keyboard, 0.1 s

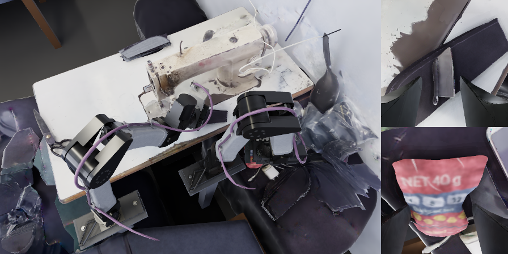R 256 929 337, -7 83 55, 100 4 6, 77. L 19 808 455, 44 55 71, 84 1 -54, 47. Camera 857, 0 90 44, 100 1 0

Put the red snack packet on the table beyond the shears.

R> d3 r12 w2 x36 L> a7 s12 q2 j1
